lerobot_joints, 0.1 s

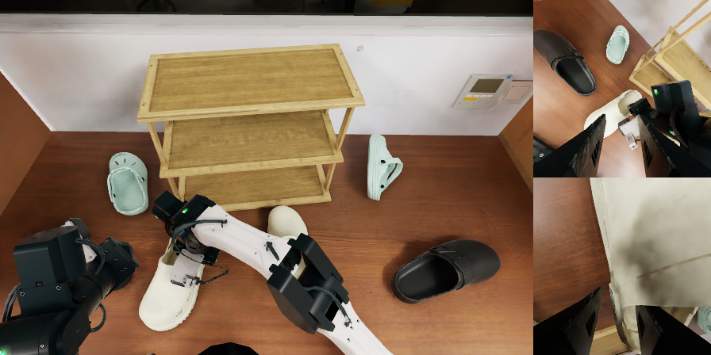R joints 56 141 125 -64 0 -110, 288 185 44, 9 14 -99, 23 96 16, 43. L joints 12 40 57 -63 0 -33, 197 288 256, 69 14 -71, 55 -74 38, 41. Camera -11 9 786, 59 1 -80, 2 -100 0
{"right_j1.pos": 56.0, "right_j2.pos": 140.9, "right_j3.pos": 124.5, "right_j4.pos": -64.0, "right_j5.pos": -0.3, "right_j6.pos": -109.8, "right_grip.pos": 47, "left_j1.pos": 11.7, "left_j2.pos": 40.0, "left_j3.pos": 57.5, "left_j4.pos": -63.3, "left_j5.pos": -0.3, "left_j6.pos": -33.4, "left_grip.pos": 45}

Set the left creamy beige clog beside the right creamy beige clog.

{"right_j1.pos": 56.0, "right_j2.pos": 139.7, "right_j3.pos": 123.6, "right_j4.pos": -63.7, "right_j5.pos": 0.2, "right_j6.pos": -109.9, "right_grip.pos": 45, "left_j1.pos": 11.7, "left_j2.pos": 40.0, "left_j3.pos": 57.5, "left_j4.pos": -63.3, "left_j5.pos": -0.3, "left_j6.pos": -33.4, "left_grip.pos": 45}
